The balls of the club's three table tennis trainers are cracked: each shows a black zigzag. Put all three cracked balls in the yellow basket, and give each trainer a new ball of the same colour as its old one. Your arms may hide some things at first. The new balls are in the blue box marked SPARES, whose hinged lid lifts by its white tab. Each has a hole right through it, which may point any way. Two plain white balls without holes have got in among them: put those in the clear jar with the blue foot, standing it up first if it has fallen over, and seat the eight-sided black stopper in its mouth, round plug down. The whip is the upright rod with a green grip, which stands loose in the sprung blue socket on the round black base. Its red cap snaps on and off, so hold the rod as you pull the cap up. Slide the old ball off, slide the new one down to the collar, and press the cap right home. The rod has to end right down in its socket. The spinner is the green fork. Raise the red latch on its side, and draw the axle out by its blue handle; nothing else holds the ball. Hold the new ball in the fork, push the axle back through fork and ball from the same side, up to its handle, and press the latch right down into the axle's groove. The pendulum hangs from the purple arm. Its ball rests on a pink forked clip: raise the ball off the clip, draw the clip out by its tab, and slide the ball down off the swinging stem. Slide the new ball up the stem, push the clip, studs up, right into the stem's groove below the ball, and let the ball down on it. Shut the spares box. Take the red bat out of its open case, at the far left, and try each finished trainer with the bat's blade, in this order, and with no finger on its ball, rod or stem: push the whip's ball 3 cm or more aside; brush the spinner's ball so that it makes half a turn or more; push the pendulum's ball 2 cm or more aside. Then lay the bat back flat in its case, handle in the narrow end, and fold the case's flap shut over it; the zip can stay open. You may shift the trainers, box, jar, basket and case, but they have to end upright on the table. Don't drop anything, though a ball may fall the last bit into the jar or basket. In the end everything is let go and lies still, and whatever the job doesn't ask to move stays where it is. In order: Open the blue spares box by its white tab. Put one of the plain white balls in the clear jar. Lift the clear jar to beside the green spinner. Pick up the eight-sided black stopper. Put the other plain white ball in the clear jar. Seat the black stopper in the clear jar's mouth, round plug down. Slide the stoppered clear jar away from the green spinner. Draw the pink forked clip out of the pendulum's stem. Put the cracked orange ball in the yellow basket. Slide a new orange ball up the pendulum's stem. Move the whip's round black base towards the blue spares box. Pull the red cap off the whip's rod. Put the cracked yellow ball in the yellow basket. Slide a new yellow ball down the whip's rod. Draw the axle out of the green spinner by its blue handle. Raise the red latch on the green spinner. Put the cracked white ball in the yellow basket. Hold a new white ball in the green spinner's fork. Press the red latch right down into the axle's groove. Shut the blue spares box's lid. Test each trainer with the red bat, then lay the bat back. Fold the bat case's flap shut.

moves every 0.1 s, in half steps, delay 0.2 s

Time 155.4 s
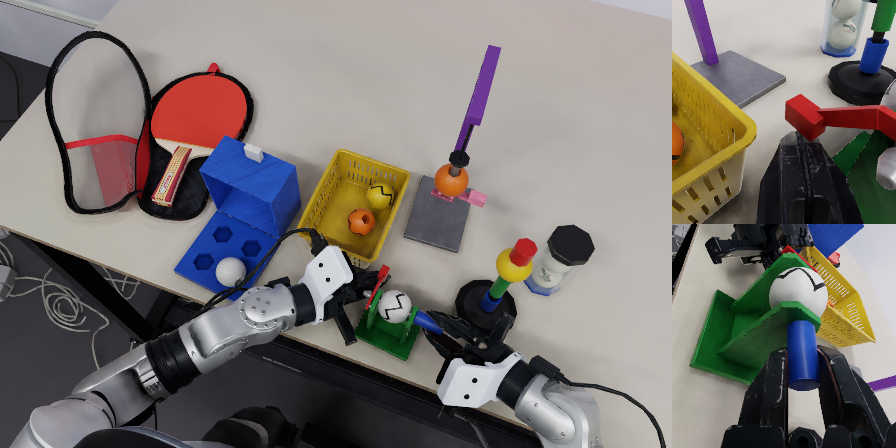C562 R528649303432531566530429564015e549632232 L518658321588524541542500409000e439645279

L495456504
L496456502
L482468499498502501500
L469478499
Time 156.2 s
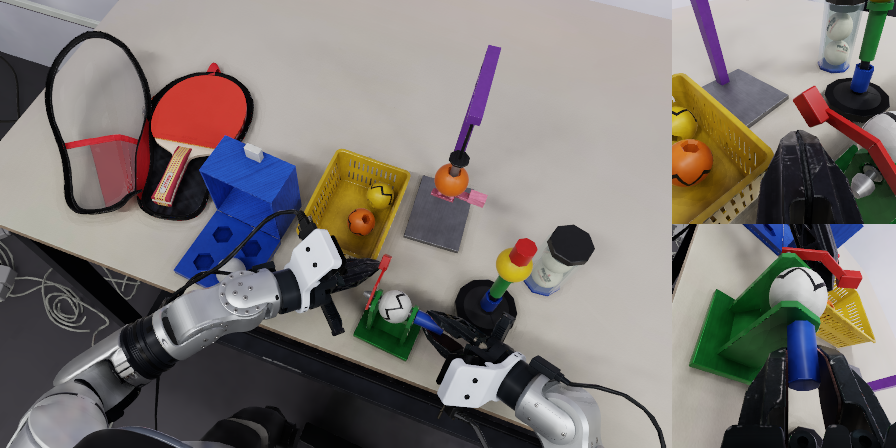C562 R528649303432531567530429564015e549632232 L513648321588528538539503408000e435640284

L492480493504524538500
L491486489501524541500
L492492486499524542500
L492496486499522542500
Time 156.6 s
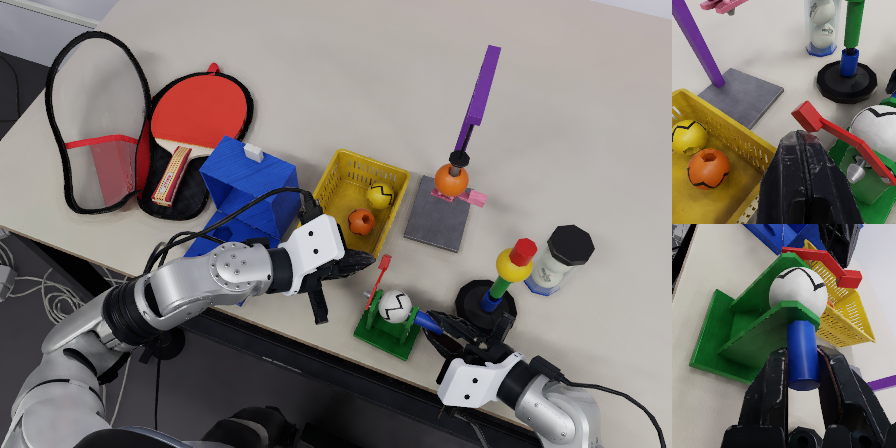C562 R529649303432531567530429564016e549632232 L512642320586543527523514404000e435632292

L493502485501522541540
L495508485502520543540
L497512484502520543540
L499512483502520543524
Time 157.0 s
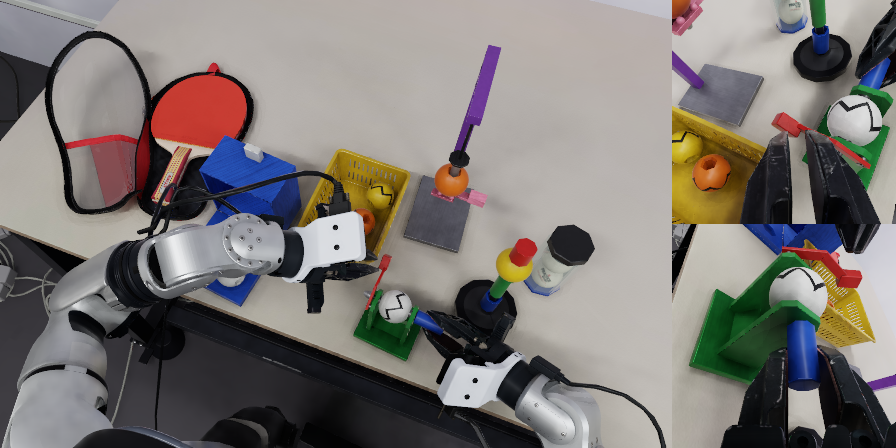C562 R529649303432531567530429564016e549632232 L513640316577561515503521402030e440622300

L499512483502520543511
L500510485502518543500
L500508487504518542500
L499508489503516540500
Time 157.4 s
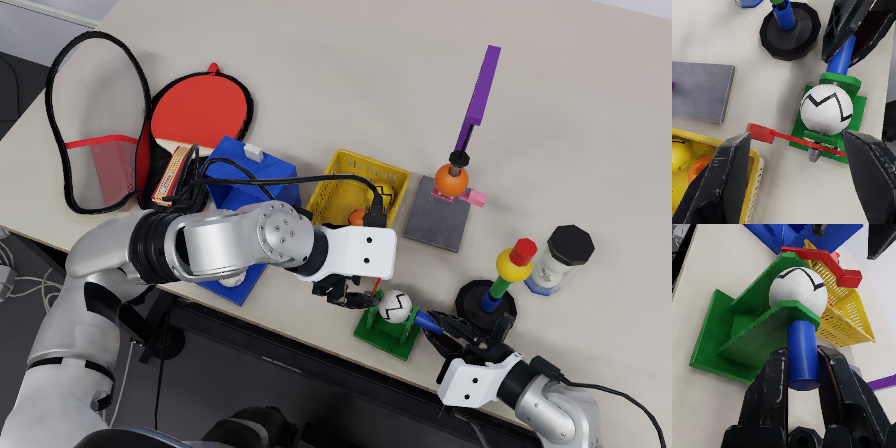C562 R529649303432531567530429564016e549632232 L514640312562578507482522404053e448611305

L497506497502508528500
L496504502502506523500
L500500500503508521500
L505496498504512523500
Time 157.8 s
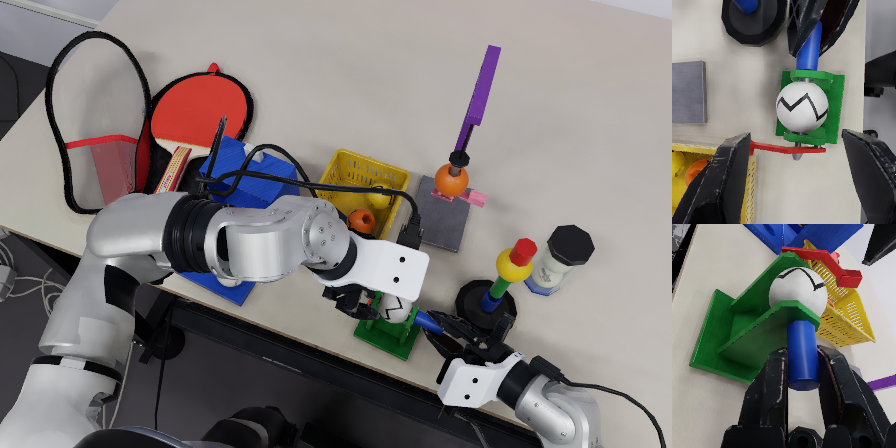C562 R529649303432531567530429564016e549632232 L514642308546589502468519407053e456603306

L503498501502504514500
L502496504502504514500
L504494500503506516500
L506492504503504512500
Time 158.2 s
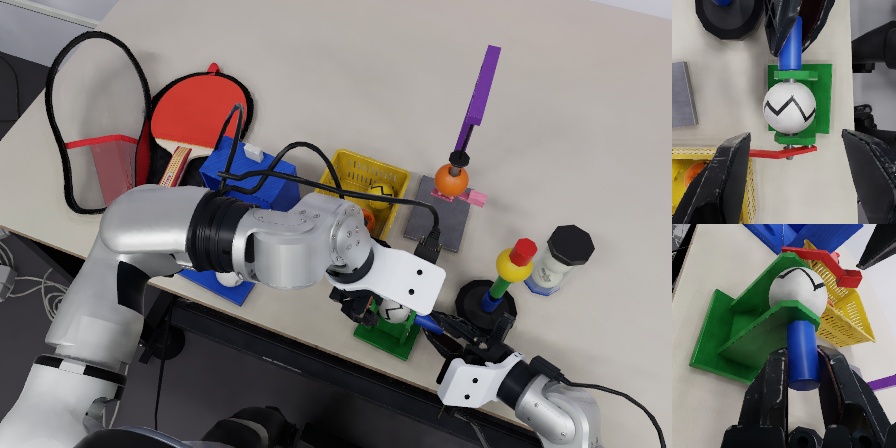C562 R529649303432531567530429564016e549632232 L515642306536593501458516411053e460598305

L501496508
L499494512
L502492510
L502492510
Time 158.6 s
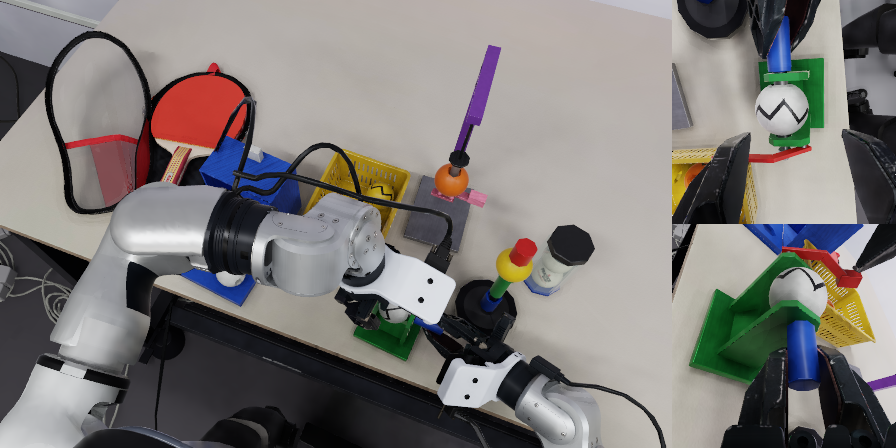C562 R529649303432531567530429564016e549632232 L515642305530595500453515413053e463596304

L502492510
L502492510
L502492505
L502494504
hold
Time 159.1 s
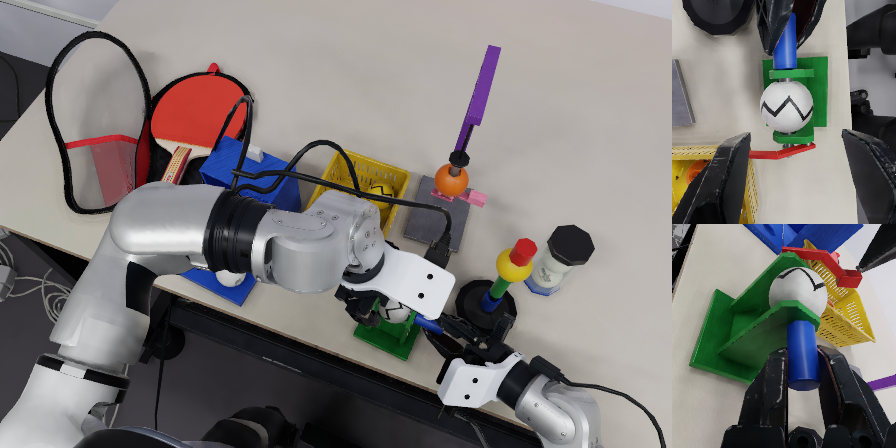C562 R529649303432531567530429564016e549632232 L515641307530595501455515412053e463596304

hold
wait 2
L505510502
L510522502
L512534503
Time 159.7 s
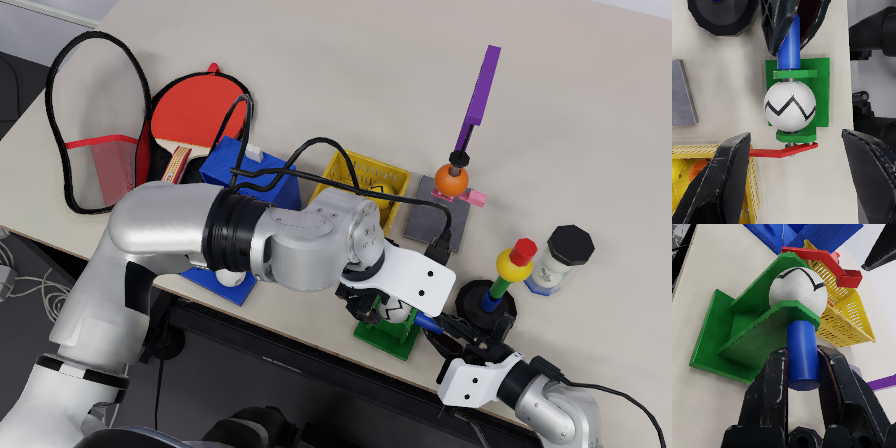C562 R529649303432531567530429564016e549632232 L516641307531595501456516412053e463596304

L512538503
L508532503
L507528501
L506526499
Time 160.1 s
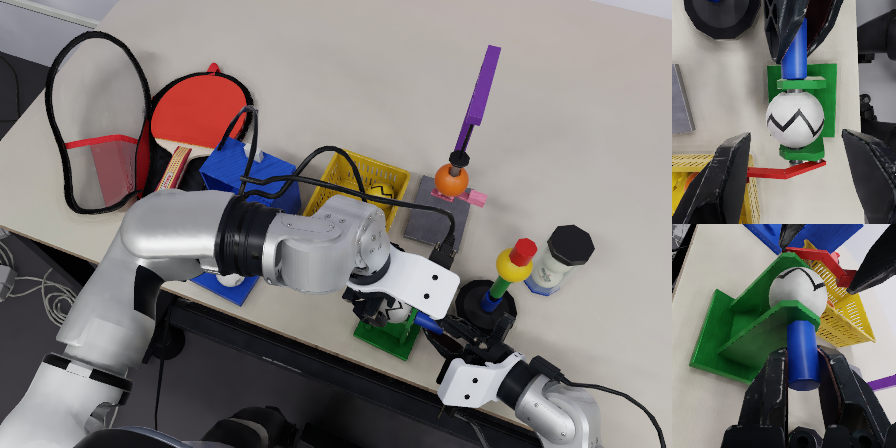C562 R529649303432531567530429564016e549632232 L518646307532595501456516411053e464599304

L506526499
L504522500
L504522500
L505522498
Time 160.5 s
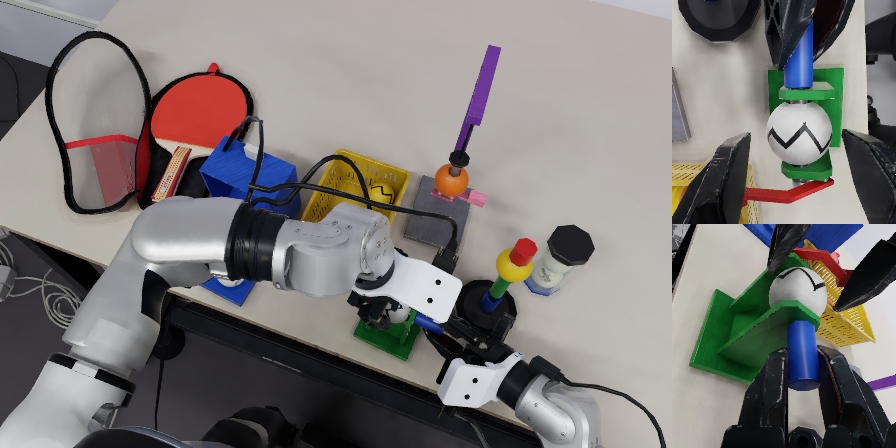C562 R529649303432531567530429564016e549632232 L519649308532595501456516411053e465601304

L503520497
L501514497501502502494
L501510497501502502494
L501508497501502502488
